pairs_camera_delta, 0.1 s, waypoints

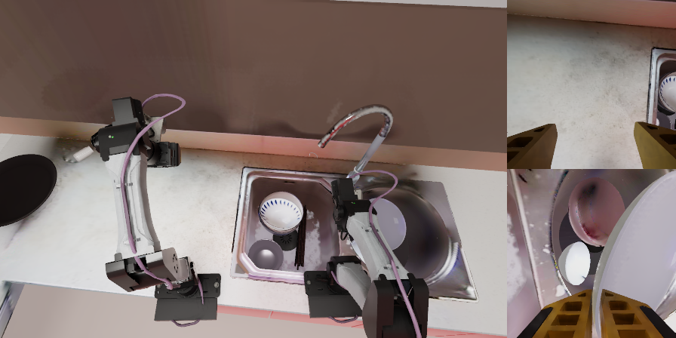R 337 174 899, 51 27 81, 86 -14 -50, 4. L -251 -31 764, 1 9 100, 100 -3 -1, 61. Camera 1145, -1 -54 -84

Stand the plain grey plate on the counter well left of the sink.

R: position x=-13 y=-11 z=-33 rotation rx=-0.4 ry=+0.5 rz=-12.9 grip=-4 | L: position x=+0 y=+0 z=+0 grip=-1
